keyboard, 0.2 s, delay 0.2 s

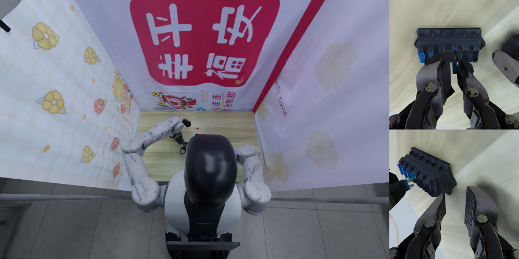R -91 1278 397, -45 72 53, 48 69 -54, 23. L -133 1237 453, 0 100 0, 65 0 -76, 4. Camera 1303, -1 92 38, 100 1 0

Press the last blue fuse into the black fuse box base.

R> a5 f2 w6 x23 L> a1 f2 q1 x4
